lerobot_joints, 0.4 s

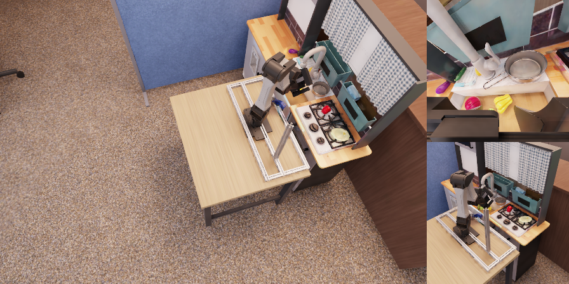R joints 30 97 21 45 12 32, 322 170 140, 84 24 -49, 5 -93 -37, 73. Camera -442 -696 1454, 13 44 -89, 96 -29 0
{"j1.pos": 29.9, "j2.pos": 96.6, "j3.pos": 21.2, "j4.pos": 45.4, "j5.pos": 12.2, "j6.pos": 32.2, "grip.pos": 99}

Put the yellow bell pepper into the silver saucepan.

{"j1.pos": 27.6, "j2.pos": 109.8, "j3.pos": 26.4, "j4.pos": 51.1, "j5.pos": 7.5, "j6.pos": 27.6, "grip.pos": 100}
